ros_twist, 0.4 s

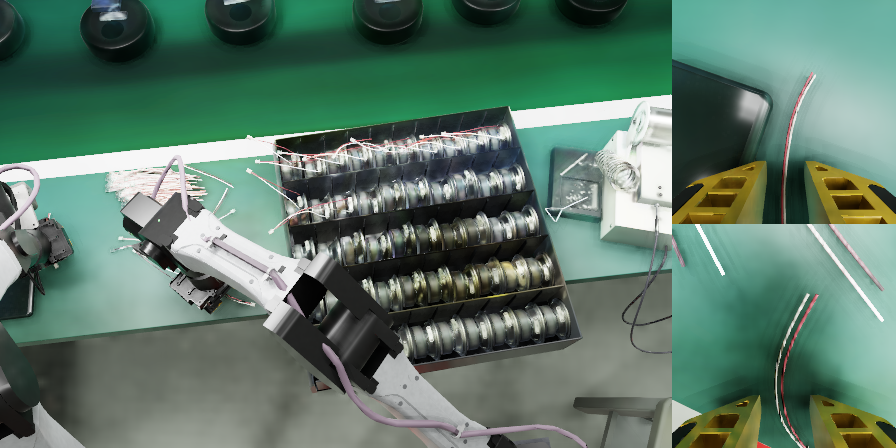R 309 115 13, -4 -4 -100, 69 -72 0, 27. L 419 396 13, 42 16 -89, 35 -94 0, 20. Camera 25 -47 919, 38 -3 -92, -11 -99 -2

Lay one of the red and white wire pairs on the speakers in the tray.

right_twist: {linear: {x: 0.007, y: -0.002, z: -0.020}, angular: {x: 0.01, y: -0.01, z: -0.01}}
right_gripper: {position: 0.027}
left_twist: {linear: {x: 0.000, y: 0.000, z: 0.000}, angular: {x: 0.00, y: 0.00, z: 0.00}}
left_gripper: {position: 0.020}
